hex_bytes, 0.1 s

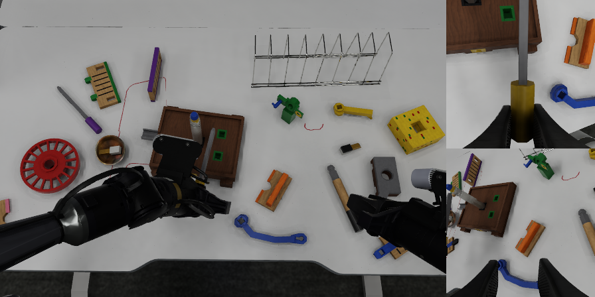R 217 639 199, -47 62 63, 83 55 8, 32. L -53 725 238, 28 91 30, 94 -18 -30, 16. Camera 853, -1 91 42, 100 1 0

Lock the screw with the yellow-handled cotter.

800800800800800800AAD7807DD86F83C7A77C8FFF
